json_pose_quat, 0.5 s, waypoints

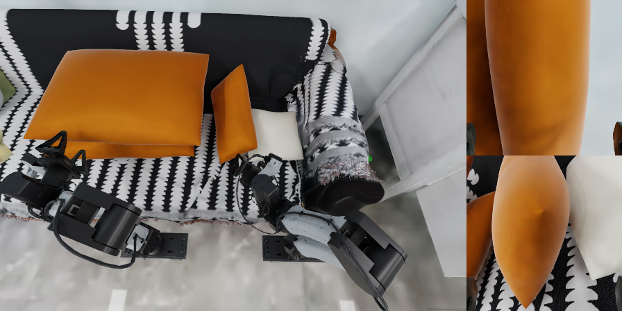R 267 -76 107, 92 26 -30, 2 -78 -63, 98. L 253 465 215, 100 -4 -7, 7 1 100, 97. Camera -93 -15 849, 46 -1 -89, 2 -100 2
{"right": {"position": [0.267, -0.076, 0.107], "rotation": [0.282, -0.787, 0.176, -0.520], "gripper": 0.098}, "left": {"position": [0.253, 0.465, 0.215], "rotation": [0.495, 0.522, 0.511, 0.471], "gripper": 0.097}}

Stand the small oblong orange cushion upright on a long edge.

{"right": {"position": [0.272, -0.074, 0.124], "rotation": [0.308, -0.763, 0.183, -0.539]}, "left": {"rotation": [0.494, 0.523, 0.511, 0.471], "gripper": 0.098}}
